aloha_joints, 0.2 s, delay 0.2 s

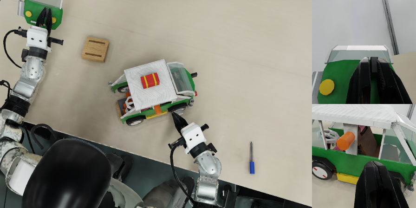R joints -2 -35 1 -17 29 7 43, 282 -94 102, 60 79 -11, 80 -60 5, 0. L joints -25 57 -10 20 -36 -16 12, 409 333 203, 95 16 25, 23 -93 -29, 8. Camera 55 -128 928, 28 11 -95, 36 -93 0
[-0.439, 0.996, -0.172, 0.345, -0.632, -0.275, 0.216, 0.10, -0.034, -0.612, 0.016, -0.292, 0.503, 0.129, 0.745, 0.00]

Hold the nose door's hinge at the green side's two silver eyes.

[-0.558, 1.035, -0.254, 0.280, -0.432, -0.360, 0.196, 0.00, -0.034, -0.612, 0.016, -0.292, 0.503, 0.129, 0.745, 0.00]
